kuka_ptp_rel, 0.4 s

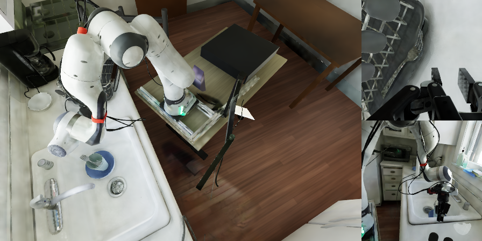R joints -2 24 -7 -121 -42 104 36, 403 -226 79, -56 -60 -58, 4 67 -74, 27. Camera 408 464 904, -34 -34 -87, -71 71 0

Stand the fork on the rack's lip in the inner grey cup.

PTP_REL {A1 1.69, A2 -0.31, A3 -1.57, A4 -5.82, A5 -9.94, A6 3.00, A7 4.57}
GRIP(21.7)
